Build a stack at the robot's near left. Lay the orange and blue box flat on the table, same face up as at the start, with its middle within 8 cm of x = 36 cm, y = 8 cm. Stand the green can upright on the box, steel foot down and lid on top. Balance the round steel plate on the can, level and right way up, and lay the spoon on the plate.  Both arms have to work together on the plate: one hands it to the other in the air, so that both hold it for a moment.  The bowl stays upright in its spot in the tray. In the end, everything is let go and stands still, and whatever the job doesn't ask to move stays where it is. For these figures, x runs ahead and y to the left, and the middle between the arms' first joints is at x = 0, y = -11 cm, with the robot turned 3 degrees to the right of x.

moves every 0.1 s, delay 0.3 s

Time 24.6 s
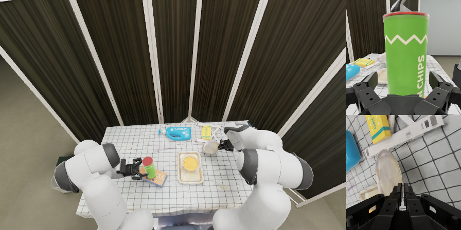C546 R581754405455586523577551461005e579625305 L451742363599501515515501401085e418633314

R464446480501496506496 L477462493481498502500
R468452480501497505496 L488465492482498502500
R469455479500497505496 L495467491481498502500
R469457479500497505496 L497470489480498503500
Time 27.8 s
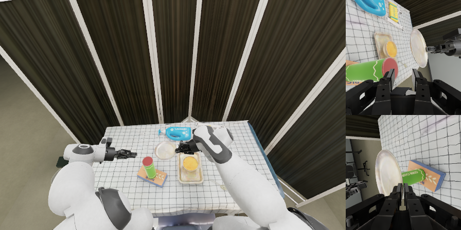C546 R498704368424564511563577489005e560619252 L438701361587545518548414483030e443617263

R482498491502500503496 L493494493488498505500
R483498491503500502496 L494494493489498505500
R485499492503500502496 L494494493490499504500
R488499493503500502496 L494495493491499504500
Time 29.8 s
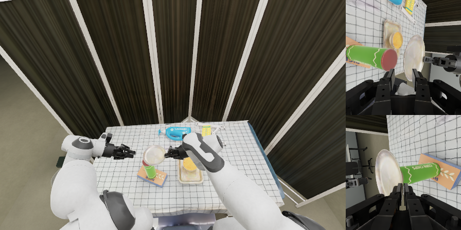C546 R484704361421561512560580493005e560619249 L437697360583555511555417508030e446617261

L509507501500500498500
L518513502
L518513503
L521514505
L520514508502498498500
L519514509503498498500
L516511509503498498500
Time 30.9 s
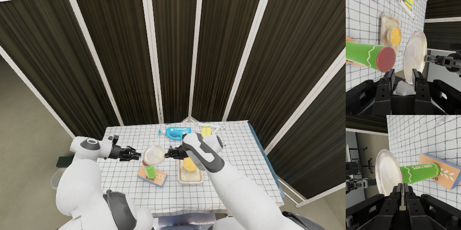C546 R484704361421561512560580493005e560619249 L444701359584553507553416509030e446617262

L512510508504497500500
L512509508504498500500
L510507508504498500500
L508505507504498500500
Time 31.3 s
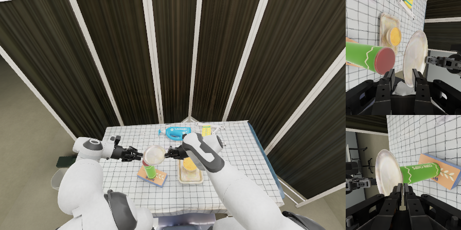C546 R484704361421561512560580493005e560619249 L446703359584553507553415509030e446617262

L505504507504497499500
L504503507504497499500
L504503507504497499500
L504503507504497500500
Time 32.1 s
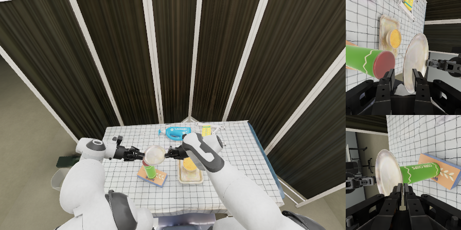C546 R484705361421561512560580493005e560619249 L449705361584553509552415509030e446617262

L499499500501500500473
L499499500500500500483
L500500500500500500492
L500499500499500500494
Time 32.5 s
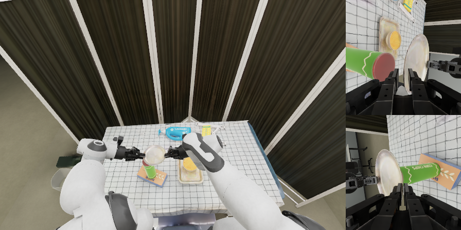C546 R483704361421561512560580493005e560619249 L450705362584553510552415507013e446617261

L500500500499500499494
L500500500499500499494
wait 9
L500498500
L500498500
L500498500
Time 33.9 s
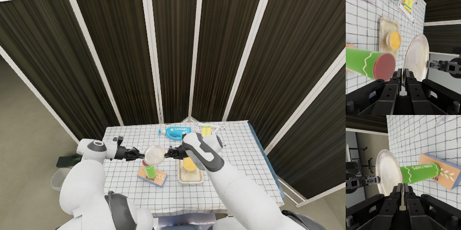C546 R483704361421560511560580493005e560619250 L449706362584553511552415507006e446617261

L500498500
L500498500
L500498500
L500498500
L500498500
R501500500500499500526 L500498500
R501500500500499500526
R501500499500499500524
R499501498500499500515
R498501497500499500505 L499501501
R498501497 L499502501
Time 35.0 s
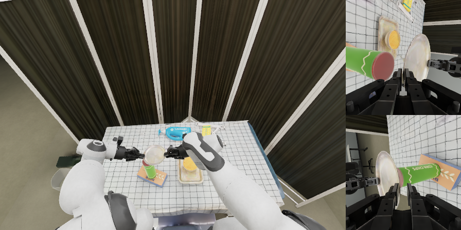C546 R484704362421560512560580492020e560619250 L450705361585552510551415508005e446617261

R498501497 L499502501
R498501497 L499501501
R498501497
R498502497
R499502498
R499502498
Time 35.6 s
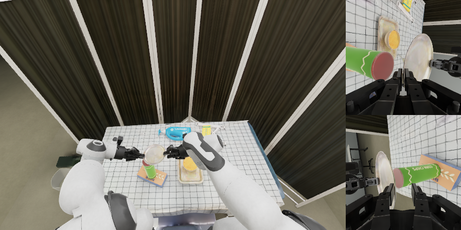C546 R484704362421560512560580493030e560619250 L450705361585552510551414508005e446617261

R512495496500498499530
R526487494500497498530
R538481493500497497527 L499502501
R548487492500493492518 L499502500
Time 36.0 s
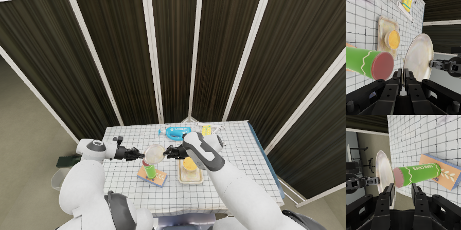C546 R484704362421560511560580493032e560619249 L450705361585552510551414508005e446617261

R551496490500489488509 L499503500
R549504489500486484500 L500503499
R546508491500484483500 L500503499
R545509493501483483500 L500503498
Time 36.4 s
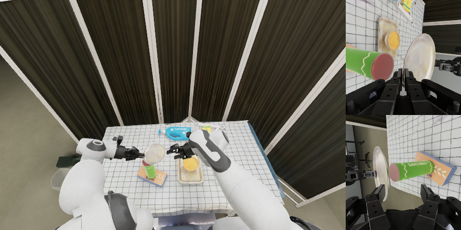C546 R493702360423564505564577499060e561620247 L449704362585552510552415508005e446617261

R544509495501482483500 L501502498
R545511496501481484500 L501502498
R545512498500481484500 L500502498
R545515498500481484500 L500501498
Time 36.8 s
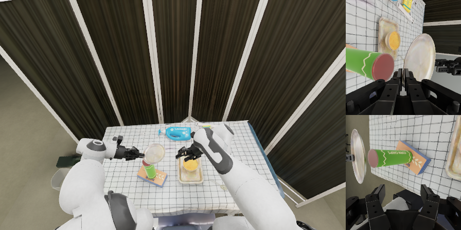C546 R507705356436577494576564511060e561620246 L449705362585552511552415508005e446617261

R545518499500481484500
R533512501500486488500
R532515501500487489500
R534518500500487488500
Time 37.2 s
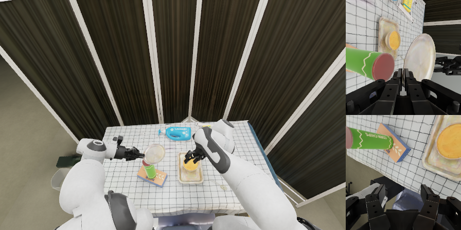C546 R520711353453587484582550528060e560619249 L449705362585552510552415508005e446617261

R531516501500488490500
R532521500500488490500 L496500499
R533526500501488489500 L492501498501500501496
R534529499501488488500 L489502497
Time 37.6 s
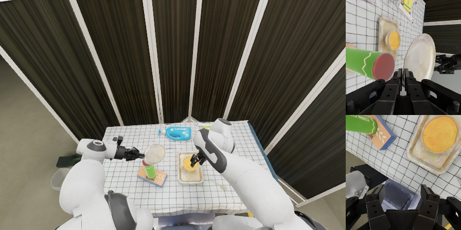C546 R528716352466592479583540539060e560619252 L449705362585552510552415508004e446617261

R534534500502488488500 L487502497500500502496
R533537501503488488500 L487502497
R533539501503488489500 L486501498
R525529503503492492500 L489500499
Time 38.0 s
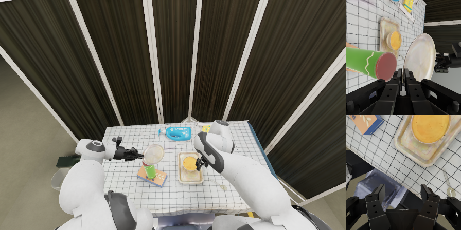C546 R537723350478594475581532549060e560618255 L448706361584553511552415507004e446617261

R524530503503492492500 L489500499500501501496
R526532504503492492500 L488500500
R529538503503490490500 L486500500
R522530503502493493500 L488499501
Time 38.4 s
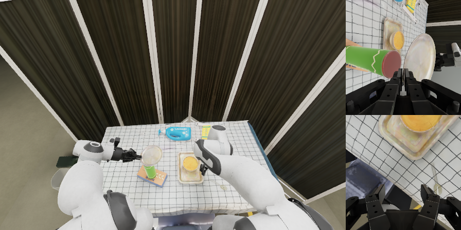C546 R546734349492596473577523560060e560617260 L445707360583554511554416508004e446617261

R521532503502493493500 L487500501
R523534504503492493500 L487501501500501500496
R526539504503491492500 L486501500
R520531503503493494500 L488500501
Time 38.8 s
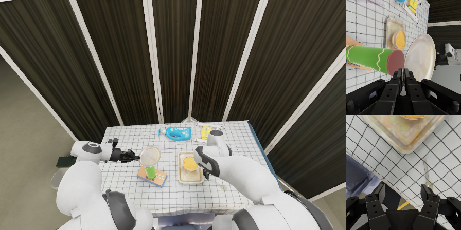C546 R553743347502596473573517566060e560617264 L442707359582555512555417507004e446617262

R520533503502494494500 L489501501
R521535504503493493500 L490503501
R523537504503493492500 L490504501
R517532504503495494500 L491503501
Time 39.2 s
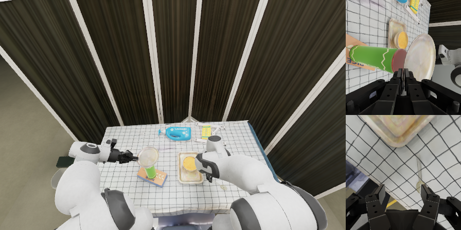C546 R560753347511596475568511572060e561617271 L439708359582556512555417507004e445617262

R514529504502496495500 L492503502
R512525505503497496500 L494503502
R511523506503497496500 L495503502
R509520506503498497500 L495503502
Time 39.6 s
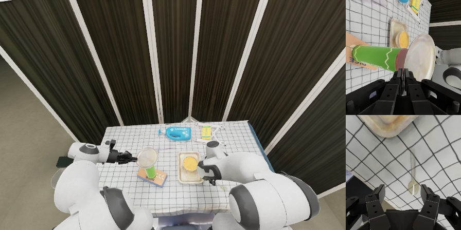C546 R566762346520595476562506578060e562617279 L438710358582556512555417507004e444617264

R507517505503499498500 L495503503
R505515506503500498500 L495502503
R505513506503500498500 L496502502
R504512506503500499500 L496502502
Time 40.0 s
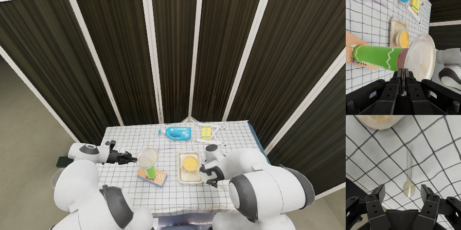C546 R570768345525594477558504581060e564618286 L438711358582555512555417507004e444617265

R504511507503500499500 L496502502
R505511507503500499500 L496502502
R504508507504501499500 L496501502
R502506508504501500500 L496501502
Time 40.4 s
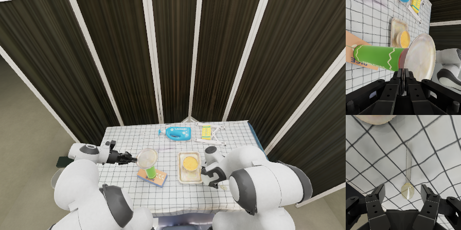C546 R571772345528594478557503582060e566619290 L438711358582555511555417507004e443617265

R501504508503502501500 L496500502
R501503508503502501500 L497500502
R501502508503502501500 L498500502
R501502508503502501500
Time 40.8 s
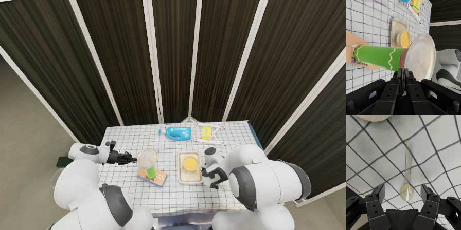C546 R572773345529593479555502583060e566619292 L437712358582555511555417507004e443617265

R501502507503502500500
R501502505 L502499500
R500501503 L502499500
L501498499
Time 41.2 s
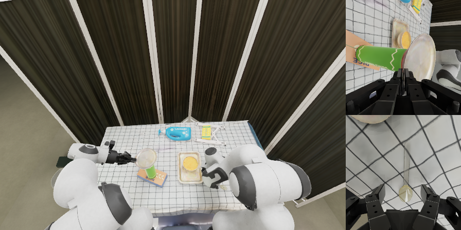C546 R572774345528594480556501583060e567619292 L436712359582556512555417507004e442616266

L501499499
hold
hold
hold
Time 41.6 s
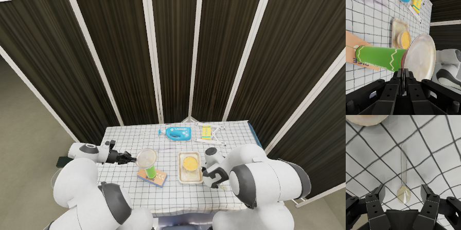C546 R572774347528594481557500582060e567620293 L436712359582556511555417507004e442616267

hold
L501502499500500503496
L501506499500500506496
R500505500 L501509499500500509496
R500511501 L501511500500499511496
R499514501 L502511500500498511496
R499515501 L503510499499498511496
R499511501 L503508498499497508496
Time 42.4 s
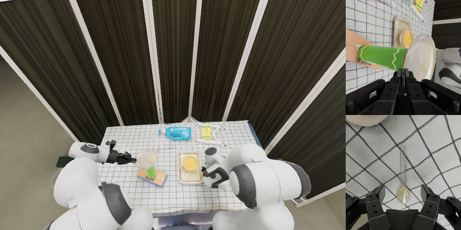C546 R572774347529594481557499582060e567620293 L436714359581558509558419506004e442616266

R499507502 L502505498499497506496
R500503502 L501504498500497504496
R500501502 L501504498500497504496
L501504499500497503496
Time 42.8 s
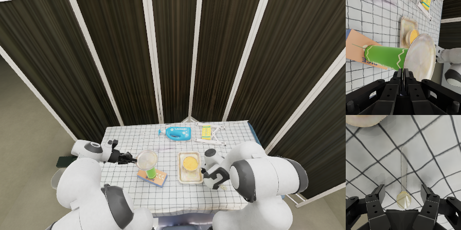C546 R572778346529594481557499582060e569621297 L436716359576564508564423506004e444617265

L501503499500497503496
R500500501500499501460 L502502498500498503526
R500501501500499501460 L501501499500498502526
R500501500500499500460 L501500499500499501523
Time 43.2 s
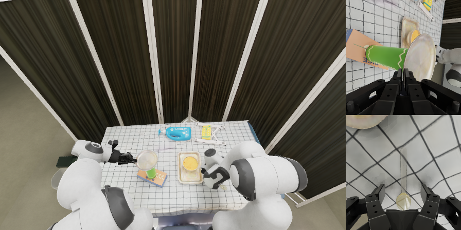C546 R572778347528594481557500582060e569621298 L436716359576565509565424506004e444617265

R501500500499499500460 L500500500500499500514
R500500500499500500463 L499501500500500500505
R500500500499500500472 L499502501
R500500500499500500482 L499502501
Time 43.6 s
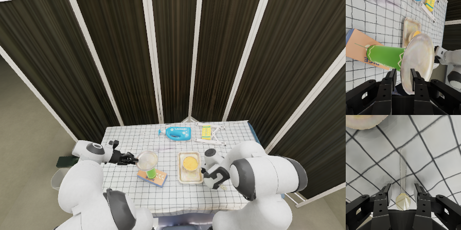C546 R572778347528594481557499582033e569621298 L437716359574567510566426508027e446617262

R500500499499500500491 L499501501
R500500499499500500491
R500500499499500500491
hold
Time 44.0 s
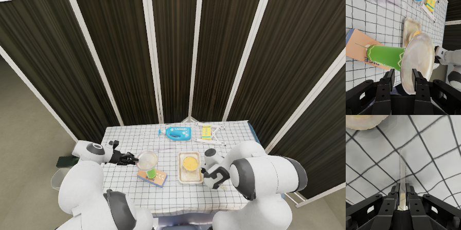C546 R572778347528594481557499582009e569621298 L437716359574567510567426508030e446617262

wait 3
R498485501 L494495501
R496470504 L488489500
R494456507 L483484499
R494445510502499498491 L478479497
R494440508503498498491 L476475495
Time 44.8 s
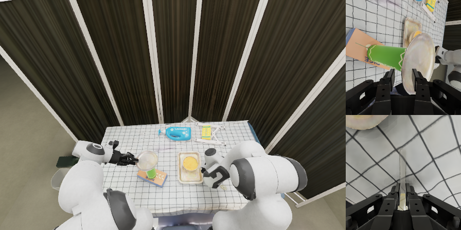C546 R572778347528594480557501582009e569621298 L437717358574567510566426508030e446617262

R493440506504498497491 L475473494
R495450503503498497491 L480477495
R495456501503499498491 L483480495
R496463500 L486483495498502498500
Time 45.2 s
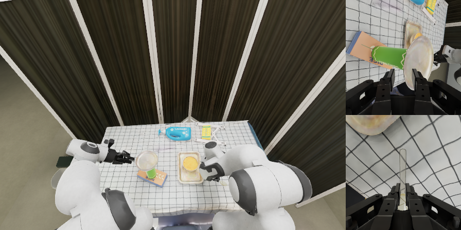C546 R570768350526594478558504582009e565619289 L431713359573568512567427508030e446617262

R496468500 L487484495498502498500
R497472500 L489486495498501498500
R497475500 L490487495498501498500
R497479499 L492489495498501498500
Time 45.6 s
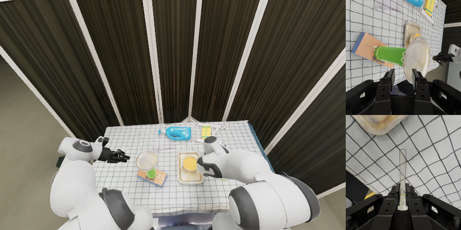C546 R568754352527594479557502582009e561617276 L425707358573568512567426507030e445617262

R498481499 L493489495498501498500
R498482499 L494490495498501498500
R498483499 L494490495498502498500
R498483499 L494490495498502499500
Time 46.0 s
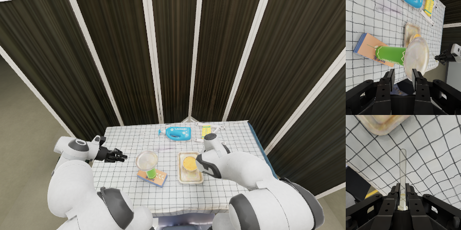C546 R568749353527594479557502582009e560617272 L422705358573568512567426507030e444617263

R499485498 L495491495498501499500
R499488497 L497493495
R499490497 L498494495498501498500
R500492497 L499494494497501498500
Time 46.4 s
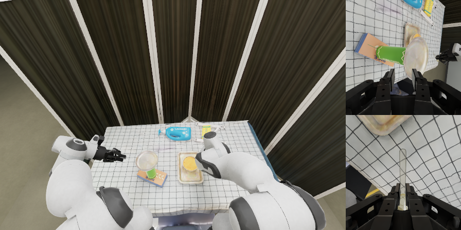C546 R567746354527594479557502582009e560617270 L421703358573568512567426507030e444617263

R500493497 L499494495498501498500
R500494497 L499494495498501498500
R500496497 L499495496
R500498497 L500497498
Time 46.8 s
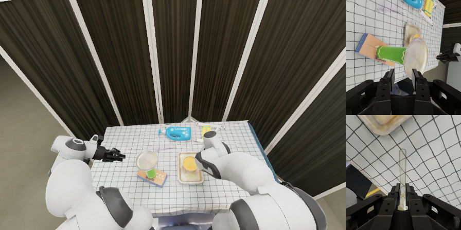C546 R567745354527594480557501582009e560617269 L420703358573567512567426507030e444617263

R501501497
R501502497
R501502499
hold
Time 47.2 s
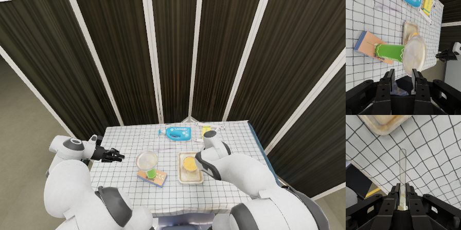C546 R567743354528594481557500582009e560617267 L420701356574567511566425508030e444617263

hold
R499501502
R499501502
R499501502
